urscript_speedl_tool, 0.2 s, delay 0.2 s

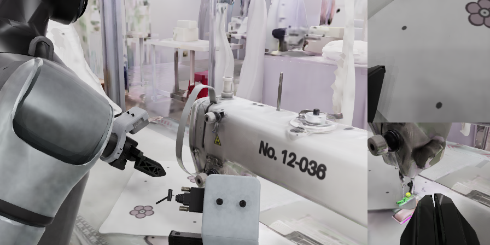R 61 238 382, 20 6 98, 98 1 -20, 0. L -68 308 711, 68 57 45, 55 0 -83, 82. Camera 345, 0 29 96, 100 0 0

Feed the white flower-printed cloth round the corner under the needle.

speedl(in_tool([0.000, 0.000, 0.000, 0.00, 0.00, 0.00]), a=5) # right
rq_move(255) # right
speedl(in_tool([0.037, 0.041, 0.065, -0.85, 0.01, 0.61]), a=5) # left
rq_move(0) # left
